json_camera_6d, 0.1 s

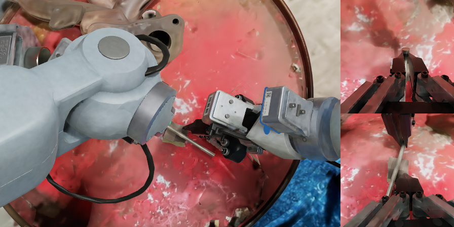R 27 24 707, -66 2 75, 25 -94 25, 0. L -25 7 701, 11 12 99, 53 -85 4, 7. Camera 701, -15 -29 -94
{"right": {"position": [0.027, 0.024, 0.707], "rotation": [-0.708, -0.349, -0.614, 0.248, -0.937, 0.247], "gripper": 0.000}, "left": {"position": [-0.025, 0.007, 0.701], "rotation": [-0.843, -0.515, 0.154, 0.527, -0.849, 0.043], "gripper": 0.007}}

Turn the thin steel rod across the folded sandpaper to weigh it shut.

{"right": {"position": [0.027, 0.023, 0.707], "rotation": [-0.709, -0.349, -0.613, 0.248, -0.937, 0.247], "gripper": 0.000}, "left": {"position": [-0.022, 0.004, 0.702], "rotation": [-0.804, -0.571, 0.165, 0.581, -0.813, 0.023], "gripper": 0.000}}
